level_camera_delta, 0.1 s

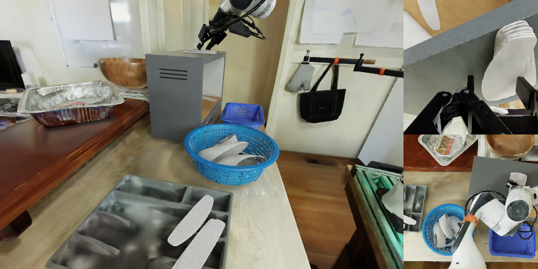R 10 40 940, -52 78 34, -67 -12 -74, 52. Camera 401, 2 44 90, 100 -4 0

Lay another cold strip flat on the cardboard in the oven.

R502499497500499500499
